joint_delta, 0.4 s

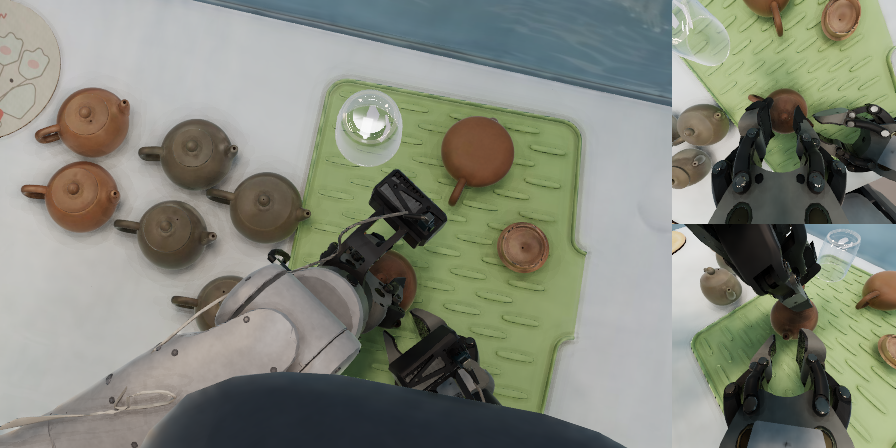R joints -92 -49 43 -106 -71 2 2, 299 -26 41, 61 69 -38, 75 -66 0, 29. L joints 75 -77 -44 -110 79 16 -72, 348 6 70, 43 -27 -86, -53 -85 0, 25. Camera 179 18 1012, 22 5 -97, 22 -98 0

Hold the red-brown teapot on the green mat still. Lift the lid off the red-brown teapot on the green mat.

R506492498507499498501499 L501500501505499500503499
